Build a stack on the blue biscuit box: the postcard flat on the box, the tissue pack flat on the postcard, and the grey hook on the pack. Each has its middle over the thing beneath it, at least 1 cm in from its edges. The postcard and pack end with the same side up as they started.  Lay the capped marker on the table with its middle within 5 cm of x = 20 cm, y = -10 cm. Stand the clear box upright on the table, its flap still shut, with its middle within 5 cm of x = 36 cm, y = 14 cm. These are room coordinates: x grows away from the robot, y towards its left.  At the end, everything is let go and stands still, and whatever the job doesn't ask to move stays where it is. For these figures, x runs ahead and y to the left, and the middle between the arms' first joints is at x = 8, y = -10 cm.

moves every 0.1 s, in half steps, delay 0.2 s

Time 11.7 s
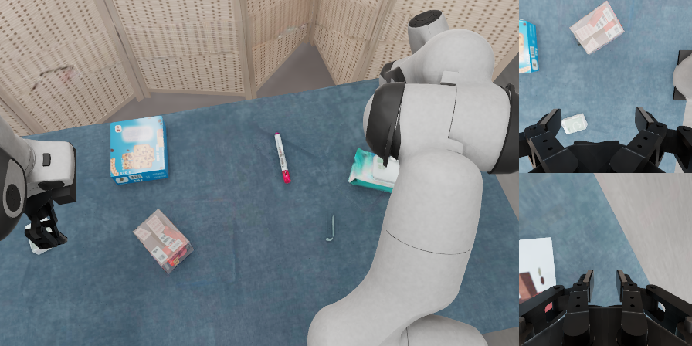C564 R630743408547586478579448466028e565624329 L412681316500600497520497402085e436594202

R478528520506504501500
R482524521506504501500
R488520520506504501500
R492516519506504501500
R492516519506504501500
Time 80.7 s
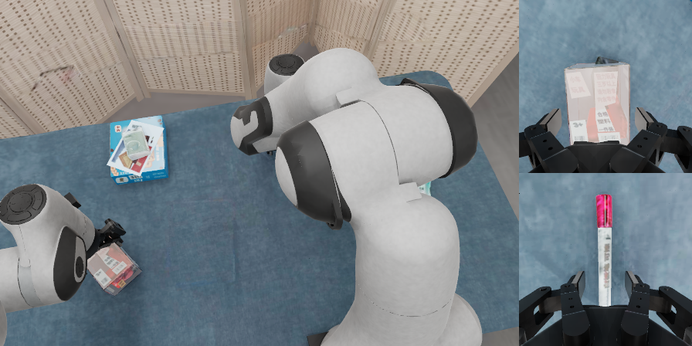C564 R515748388501600498401501484047e533603309 L415728310501600501573499568085e430587226

R500508510504498503460 L440406547
R500510510504498501460 L442422544
R501508506504498501466 L448438537
R505510507504498501475 L461464521493500503500
R503510505504498501484 L472482509493500503500
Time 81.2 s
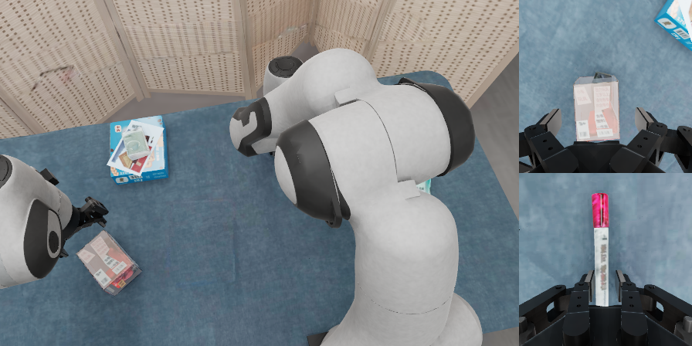C564 R514749388500600498401500484021e532604310 L409712317501600504573497568085e431589216

R501510504504498501484 L477494502493500505500
R501510504504498501484 L480498500493500505500
R501510504 L480498500493500505500
R501510504 L480498500493500505500
R502510502 L481498502495500503500
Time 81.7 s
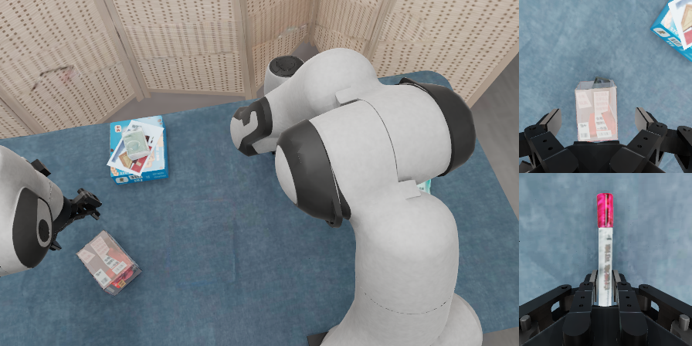C564 R515749388500600498401500484016e533604310 L408709319501600503574497568085e431589216

R502510500 L487500506
R502510500 L493502505
R504510499 L498502502
R504510499
R502510498
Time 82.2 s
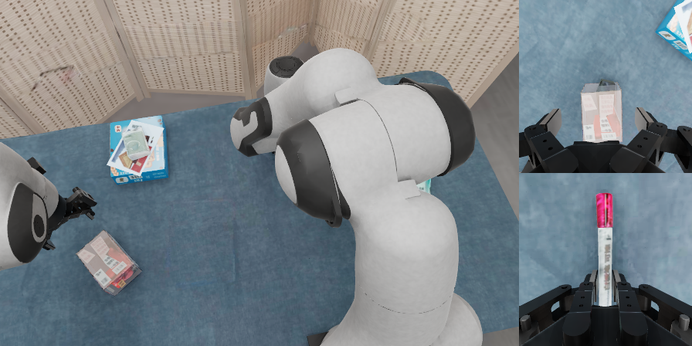C564 R515749389500600500401500484016e533604310 L405709319500600501573499568085e431588218

R502510498
R502510498
R502510498
R502510498
R498482481500494500490
R490454466500488500490
R472454413500474500490
R458454361500462500490
R446460320500454498490
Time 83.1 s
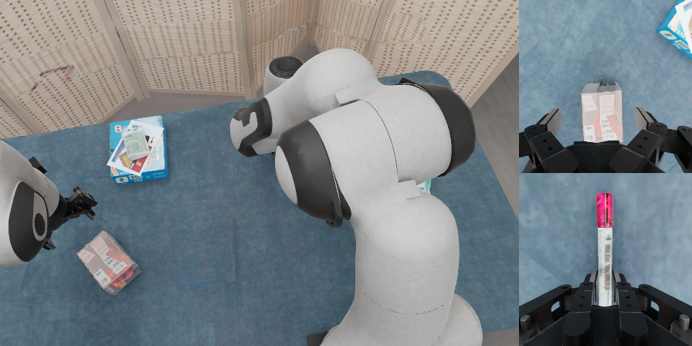C564 R514748388500600500402500482016e533603308 L405709319500600501574500568085e431588219

R442466299502450498490
R445470293502448498490
R450470297502446500490
R454470299502446500490
R457470306504446501490
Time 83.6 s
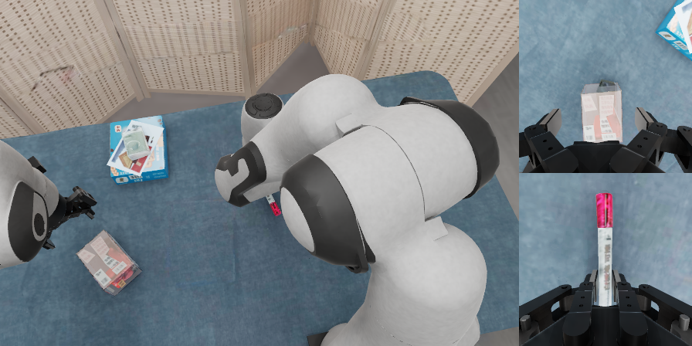C564 R502746360500600499410499457016e533595295 L405709319500600501574499568085e431588218

R456472308504446501490
R456474310504446501490
R458476310504446501490
R457478314504448501490
R457478316504450501490
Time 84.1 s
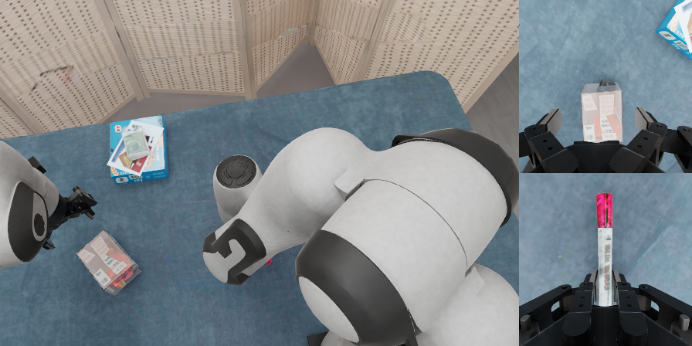C564 R490745325500600498429499430016e534589280 L405709319500600501574499568085e431588218

R458480320504452501490
R463482338504456501490
R467484357504462501490
R480498394504472501490
R488512424504480501490
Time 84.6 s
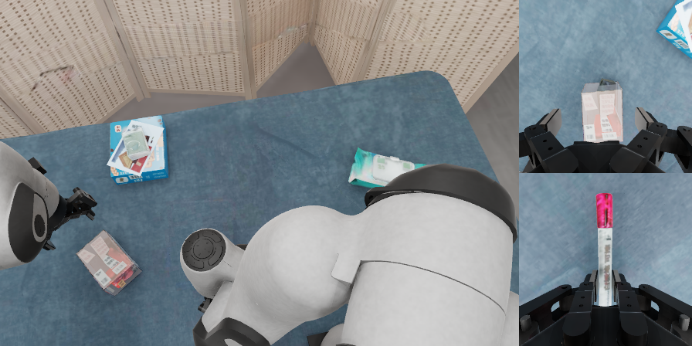C564 R479744292501600499455499411016e534587267 L405709319500600501574499568085e432588218

R500528459502490500490
R508540479
R512536490
R513528496
R510516500498504498532
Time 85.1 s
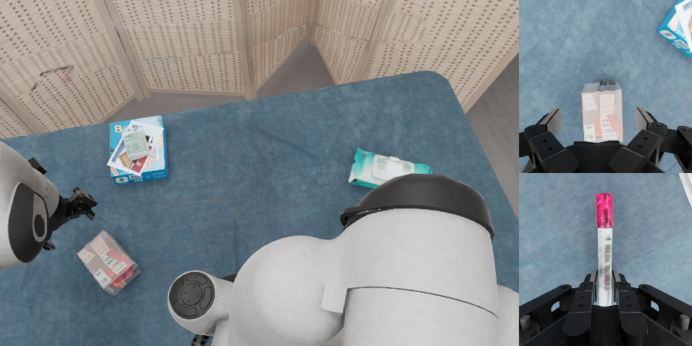C564 R475746280499600501466501406016e532588265 L405709319500600501574499568085e432588218

R506508503500502498532
R503504505500502498531
R503502505500502500522
R504502503500502500513
R502502500500502500505
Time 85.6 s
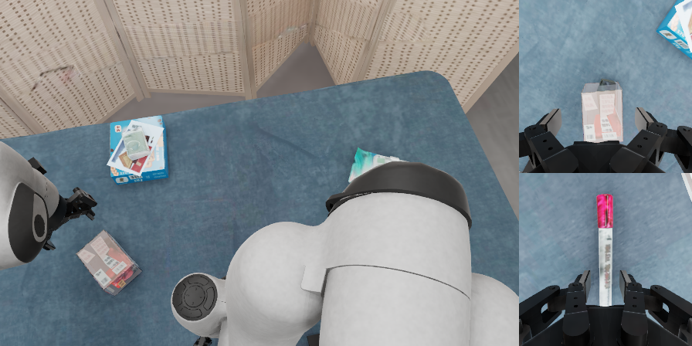C564 R476748280500600500466500406039e529589268 L405709319500600501574499568085e432588218

hold
hold
hold
hold
hold
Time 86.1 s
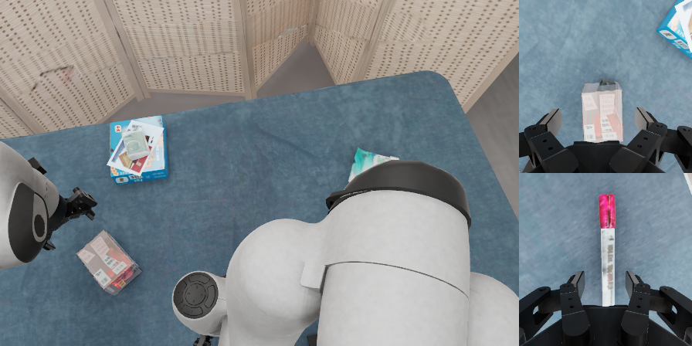C564 R477748280500600500465500406048e529589269 L405709319500600501574499568085e432588218

hold
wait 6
R502470502
R502442500
R502412500
R506388503502494498500
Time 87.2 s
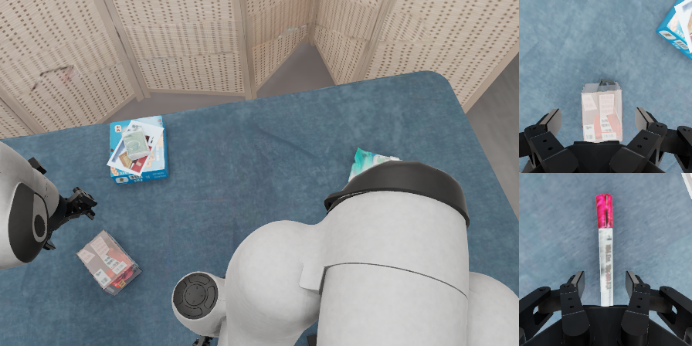C564 R476748280500600499463499407048e530588267 L405709319500600501574499568085e432588218

R506372503504494499500
R508368502504494501500
R510386500
R512408500
R515440497
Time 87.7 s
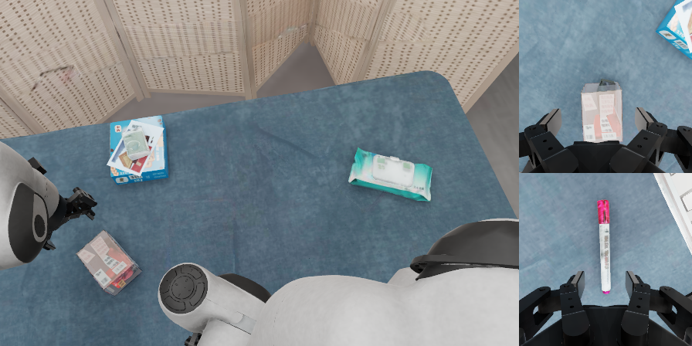C564 R475732280500600500463500407048e548586253 L405709319500600501574499568085e432588218

R515466495
R516484493
R518494493494496497500
R518498493494496497500
R516498493494496497500
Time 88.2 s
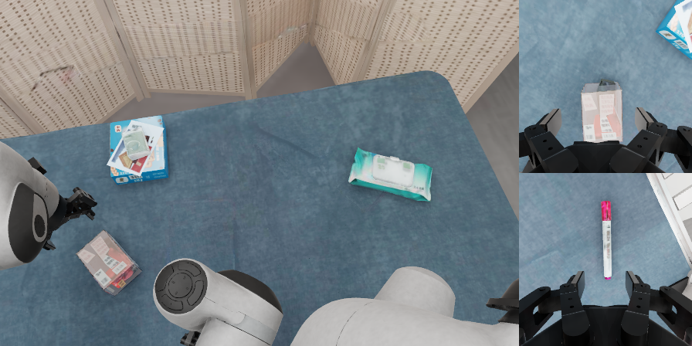C564 R475723281499600502464502407048e561587246 L405709319500600501574499568085e432588218

R513496494
R509494498
R506496501
R504498503
hold
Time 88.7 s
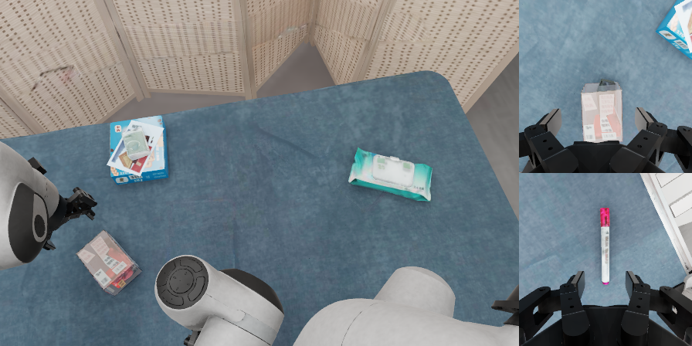C564 R477723280500600500465500406048e562588245 L405709319500600501574499568085e432588218

hold
hold
hold
hold
hold
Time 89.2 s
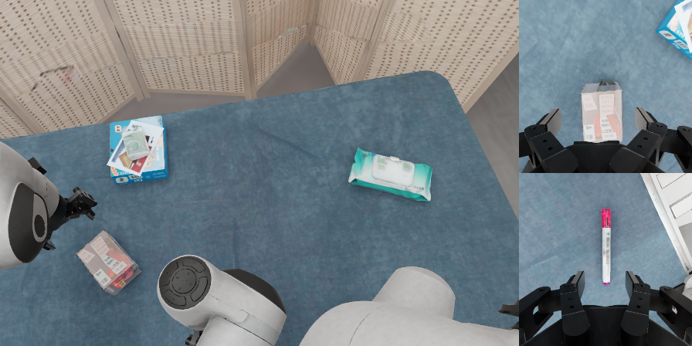C564 R477722280500600500466500406048e563588244 L405709319500600501574499568085e432588218

hold
hold
hold
hold
hold
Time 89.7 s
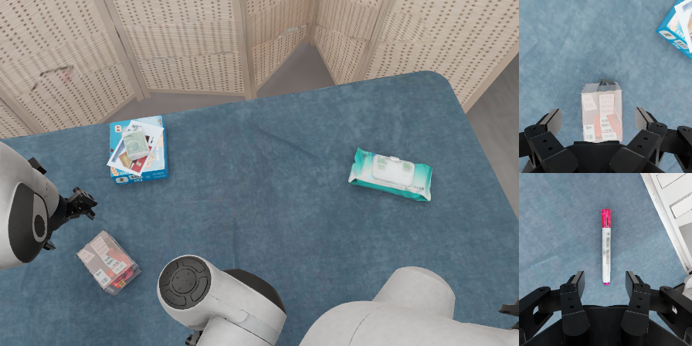C564 R477722280500600500466500406048e563588244 L405709319500600501574499568085e432588218

hold
hold
hold
hold
hold
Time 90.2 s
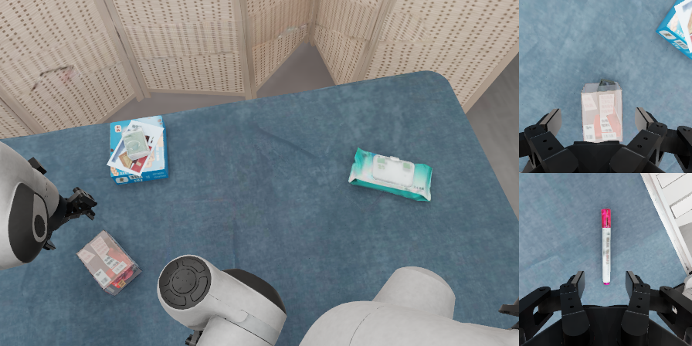C564 R477722280500600500466500406048e563588244 L405709319500600501574499568085e432588218

done
